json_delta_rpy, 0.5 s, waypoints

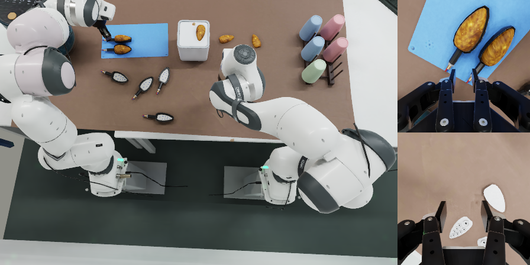R 332 -108 109, 13 14 -98, 73 -68 0, 49. L 578 438 72, -1 4 -100, -80 -60 -2, 30. Camera -142 -28 1145, 24 1 -97, 4 -100 0

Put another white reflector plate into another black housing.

{"right": {"position": {"x": -52.9, "y": -57.4, "z": -52.4}, "rotation": {"roll": 6.6, "pitch": -5.7, "yaw": -44.0}, "grip": 0.57}, "left": {"position": {"x": -88.2, "y": -8.5, "z": 6.8}, "rotation": {"roll": -2.3, "pitch": 4.1, "yaw": 60.3}}}
